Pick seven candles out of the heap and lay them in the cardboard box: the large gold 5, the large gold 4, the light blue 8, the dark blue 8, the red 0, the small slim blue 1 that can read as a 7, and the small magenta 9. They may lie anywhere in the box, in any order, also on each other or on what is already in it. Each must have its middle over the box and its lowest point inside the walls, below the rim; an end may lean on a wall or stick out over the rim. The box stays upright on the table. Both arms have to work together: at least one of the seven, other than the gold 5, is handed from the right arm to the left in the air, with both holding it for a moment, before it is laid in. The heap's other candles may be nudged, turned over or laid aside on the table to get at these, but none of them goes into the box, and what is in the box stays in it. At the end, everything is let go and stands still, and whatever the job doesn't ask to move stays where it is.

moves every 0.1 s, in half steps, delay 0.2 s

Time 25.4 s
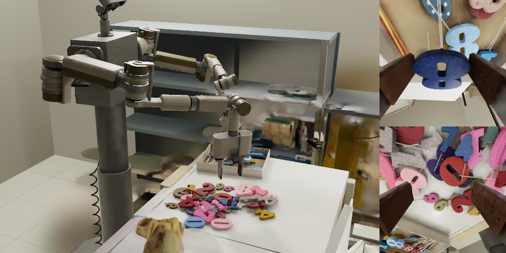C520 R534689641498600504406499465075 L555696726536593491523500597066

R514536436489492498500 L517536513500486500490
R509536459493496498500 L505530502
R503528480 L503518501
R500520494 L503508501
R500510500 L502504499
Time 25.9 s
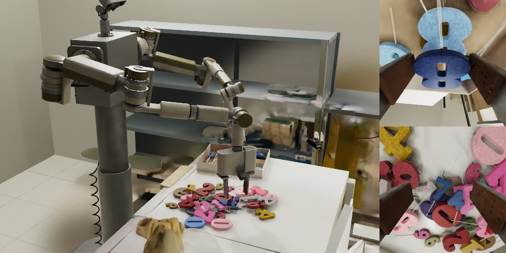C520 R539698623501600492409498459075 L561705732537593499504500600066

hold
hold
hold
hold
R499510498500500500470 L499500503500500500514
R499522496499502498470 L500500500500500500513
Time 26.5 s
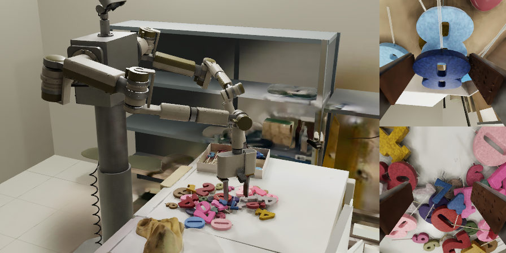C520 R538700622501600492409497459075 L562705732537593499504500600066

R496536495499502498491 L498490501
R496544495499502498500 L495480504
R499538496 L486466522
R499530498 L477454538
R499518498 L468450564
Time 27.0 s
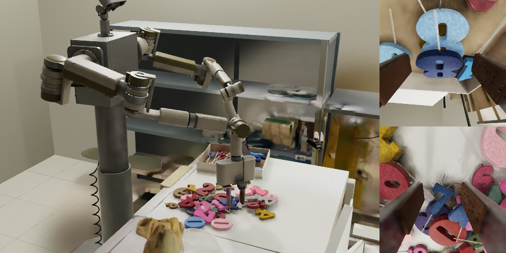C520 R538708621502600492408499460046 L560703733537593499504499600079

R498510501 L459450589
R500504500 L454452605
L450456611
L457462602
L462466590
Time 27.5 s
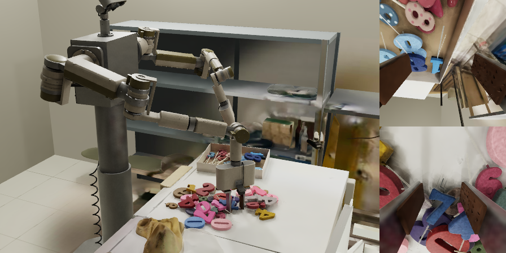C520 R538712621502600492408499460046 L548689757537593499505499600079

L475476562
L486486539
L491494518
L498498505
hold
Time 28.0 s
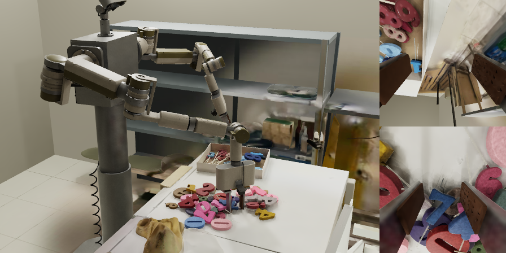C520 R538712621502600492408499460046 L542683771537593499504500600079

hold
R500500500500500500479
R498500501500500500479
R500500500500500500493
R500500500500500500493
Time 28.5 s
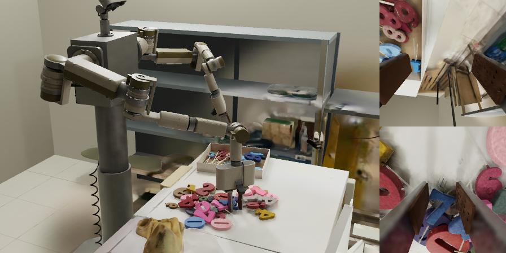C520 R538712621502600492408499460033 L542683771537593499504499600079

R500500500500500500493
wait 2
R499484504
R500468506
R502454512
R503446514
R503454514
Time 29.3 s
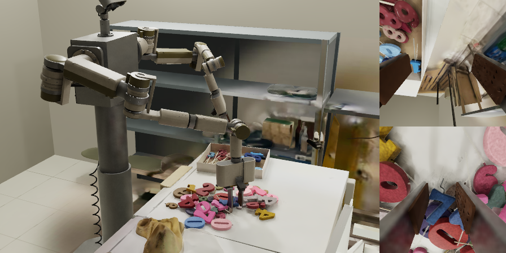C520 R538706623502600492408499460033 L542683771537593499504499600079

R504466511
R502484506
R501496502
hold
hold
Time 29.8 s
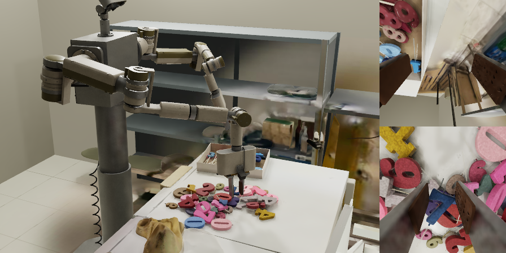C520 R539699625503600491409499460033 L542683771537593499504499600079

hold
R505496513
R507490527
R512486559499486496490
R518484583497472492490
R524486604498450488490
R527488618498434484490
